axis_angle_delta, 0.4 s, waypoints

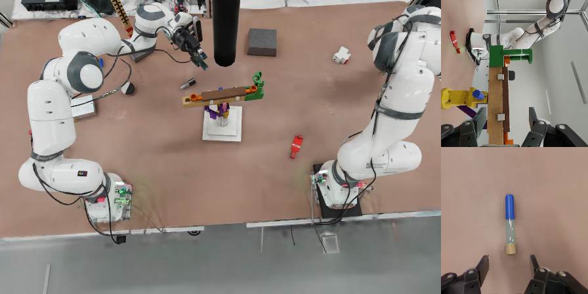R 543 -884 69, -6 -25 -97, -97 24 0, 58. L 435 41 321, -81 -59 1, 1 0 100, 60. Camera -177 11 1164, 29 -1 -96, -6 -100 0

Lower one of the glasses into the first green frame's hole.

right position: -0.2 -0.8 -3.1; rotation: -0.59 -0.37 0.72 0.3; gripper: 5.8
left position: 0.0 0.0 0.0; rotation: -0.81 -0.22 0.54 0.1; gripper: 6.0
